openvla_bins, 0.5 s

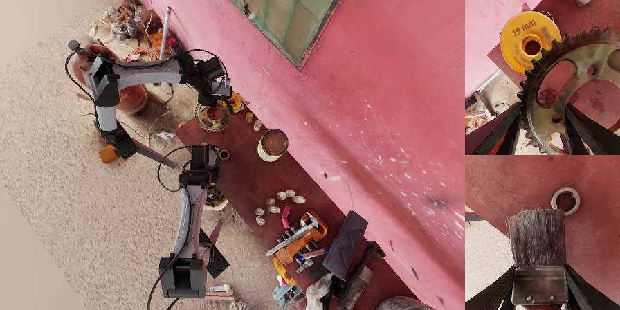R -93 54 867, 6 -7 100, 98 20 -4, 47. L -77 -235 930, 28 19 94, -1 98 -19, 50. Camera 946, 0 -18 -98

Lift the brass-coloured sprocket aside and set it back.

185 113 141 164 134 132 12 102 167 128 129 129 127 22
